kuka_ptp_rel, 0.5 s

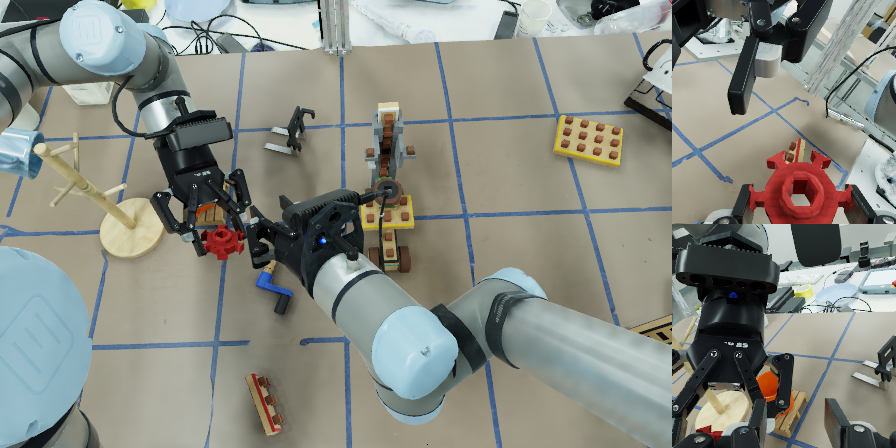R joints 122 -75 128 -210 -85 16, 451 94 265, 73 56 -39, 48 -83 -30, 43. L joints -88 -121 -77 -134 73 142, 422 174 218, -83 -33 -45, -52 74 43, 64. Camera 177 -20 802, 42 4 -91, -2 -100 -5

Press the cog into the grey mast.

R: PTP_REL {A1 1.13, A2 -2.00, A3 1.23, A4 3.37, A5 2.91, A6 1.75}
R: GRIP(43.0)
L: GRIP(23.7)
